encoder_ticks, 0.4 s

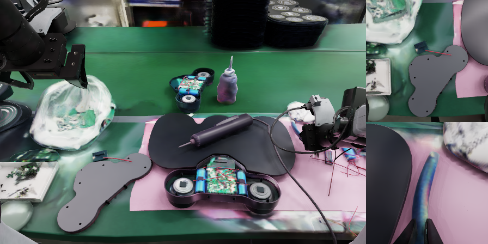R joints -20 107 51 8 -24 -23, 431 -298 28, 70 19 -68, 23 -97 -3, 9. L joints 12 78 98 -84 6 11, 280 263 301, 46 0 -89, 0 -100 0, 98. Camera -116 13 541, 76 4 -64, 3 -100 -3
1825,3267,2623,2137,1770,1790,9,2188,2935,3169,1094,2115,2173,98

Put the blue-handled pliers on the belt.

1889,3258,2837,1963,1799,1830,0,2188,2935,3169,1094,2115,2173,98
